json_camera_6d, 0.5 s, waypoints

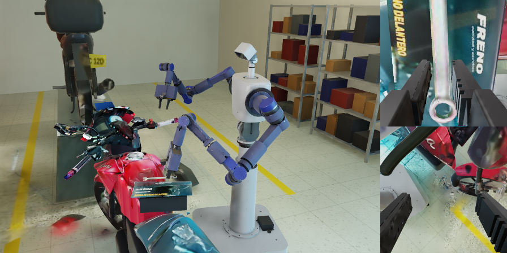R -182 -132 2272, -18 98 -8, -91 -13 39, 50. L -105 235 1613, -27 91 31, -10 -34 93, 15. Base. Head 15 45. Camera 1800, 0 -94 -34
{"right": {"position": [-0.182, -0.132, 2.272], "rotation": [-0.373, -0.148, -0.916, -0.910, -0.134, 0.392], "gripper": 0.050}, "left": {"position": [-0.105, 0.235, 1.613], "rotation": [-0.958, -0.218, -0.186, -0.103, -0.342, 0.934], "gripper": 0.015}, "base": [0.000, 0.000, 0.000], "head": [0.259, 0.778]}

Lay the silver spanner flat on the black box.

{"right": {"position": [-0.182, -0.132, 2.272], "rotation": [-0.372, -0.148, -0.916, -0.910, -0.134, 0.391], "gripper": 0.050}, "left": {"position": [-0.090, 0.299, 1.605], "rotation": [-0.962, -0.224, -0.158, -0.072, -0.350, 0.934], "gripper": 0.000}, "base": [0.000, 0.000, 0.000], "head": [0.257, 0.777]}
